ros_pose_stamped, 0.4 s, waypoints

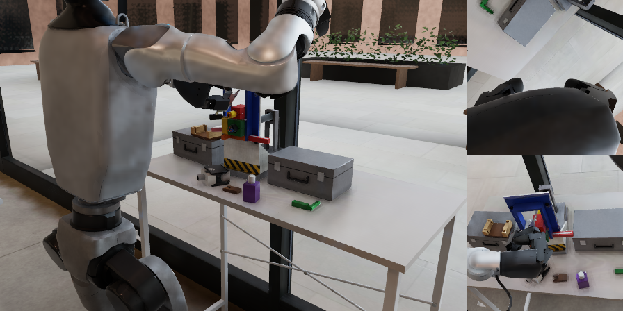R 344 -220 396, 60 9 -80, 54 69 48, 53, tips -27 55 130, -29 117 127, -56 47 56. L 299 -24 249, 99 -9 -10, -13 -79 -60, 14, tips 10 67 123, 7 86 128, 44 34 51. Camera -389 -638 381, 72 62 -30, 65 -76 0
right_pose: {position: {x: 0.3438, y: -0.2197, z: 0.3955}, orientation: {x: 0.357, y: 0.878, z: 0.161, w: 0.277}}
right_gripper: {position: 0.0528}
right_thumb: {thumb_x: -0.0273, thumb_y: 0.0546, thumb_z: 0.1298}
right_index: {index_x: -0.0291, index_y: 0.1169, index_z: 0.1270}
right_middle: {middle_x: -0.0563, middle_y: 0.0472, middle_z: 0.0560}
left_pose: {position: {x: 0.2992, y: -0.0239, z: 0.2491}, orientation: {x: -0.693, y: 0.267, z: -0.644, w: 0.184}}
left_gripper: {position: 0.0142}
left_thumb: {thumb_x: 0.0096, thumb_y: 0.0673, thumb_z: 0.1234}
left_index: {index_x: 0.0072, index_y: 0.0856, index_z: 0.1277}
left_middle: {middle_x: 0.0438, middle_y: 0.0341, middle_z: 0.0514}

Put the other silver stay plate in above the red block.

right_pose: {position: {x: 0.3433, y: -0.2198, z: 0.3960}, orientation: {x: 0.357, y: 0.877, z: 0.158, w: 0.280}}
right_gripper: {position: 0.0575}
right_thumb: {thumb_x: -0.0271, thumb_y: 0.0560, thumb_z: 0.1298}
right_index: {index_x: -0.0288, index_y: 0.1158, index_z: 0.1269}
left_pose: {position: {x: 0.3109, y: -0.0191, z: 0.2451}, orientation: {x: -0.698, y: 0.271, z: -0.635, w: 0.191}}
left_gripper: {position: 0.0000}
left_index: {index_x: 0.0075, index_y: 0.0867, index_z: 0.1281}
